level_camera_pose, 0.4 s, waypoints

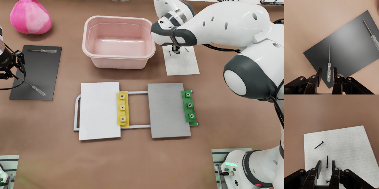R 276 829 603, 42 91 -4, -8 -1 -100, 25. L -443 742 371, 0 100 0, 56 -1 83, 27. Camera 859, 9 92 37, 99 -10 0
R569707401542591496492499400025 L389685343500600500556499583027

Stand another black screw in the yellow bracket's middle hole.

R569711401542591496492500400025
